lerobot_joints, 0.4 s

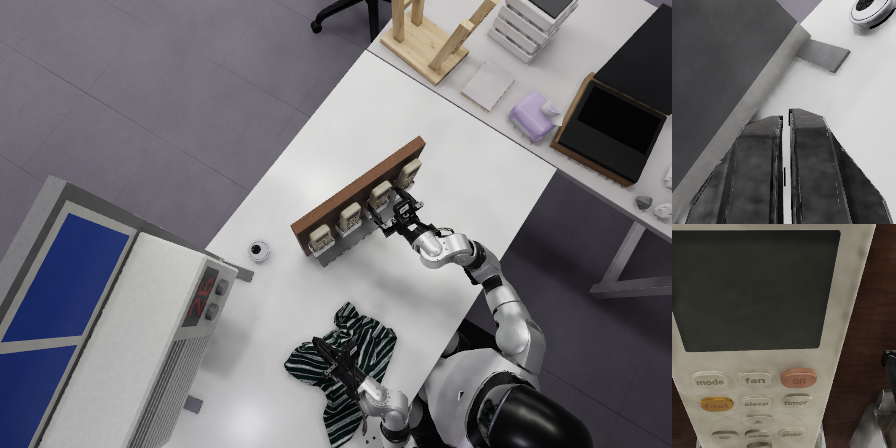R joints -37 -45 -4 -14 82 59 -68, 393 -272 237, 86 -38 -33, -40 -92 2, 68. L joints -15 12 -30 -39 48 62 -29, 354 81 173, 96 -17 -23, -28 -68 -68, 0. Camera 352 8 1089, 12 -19 -97, -85 -53 0
{"right_j1.pos": -36.7, "right_j2.pos": -44.7, "right_j3.pos": -4.1, "right_j4.pos": -13.9, "right_j5.pos": 82.3, "right_j6.pos": 59.0, "right_j7.pos": -67.9, "right_grip.pos": 88, "left_j1.pos": -15.2, "left_j2.pos": 11.7, "left_j3.pos": -30.1, "left_j4.pos": -38.6, "left_j5.pos": 48.0, "left_j6.pos": 61.7, "left_j7.pos": -28.6, "left_grip.pos": 0}

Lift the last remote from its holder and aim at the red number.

{"right_j1.pos": -20.4, "right_j2.pos": -49.6, "right_j3.pos": -17.1, "right_j4.pos": -27.2, "right_j5.pos": 84.7, "right_j6.pos": 58.5, "right_j7.pos": -60.8, "right_grip.pos": 88, "left_j1.pos": -15.2, "left_j2.pos": 11.7, "left_j3.pos": -30.1, "left_j4.pos": -38.6, "left_j5.pos": 48.0, "left_j6.pos": 61.7, "left_j7.pos": -28.6, "left_grip.pos": 0}
